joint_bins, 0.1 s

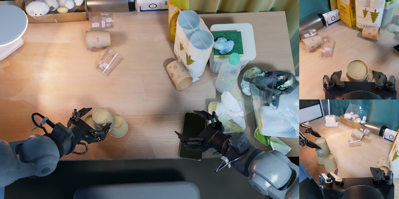R joints 21 -4 -90 131 64 -10 0, 384 -168 229, 56 56 -61, 71 -71 0, 84. L joints -26 -34 99 -120 -85 8 -28, 430 87 157, 55 -45 -70, -64 -77 -1, 79. Camera 111 -51 1336, 30 -1 -95, -4 -100 0

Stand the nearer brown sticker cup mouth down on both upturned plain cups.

128 128 128 128 128 128 128 240 122 135 128 121 127 133 129 230
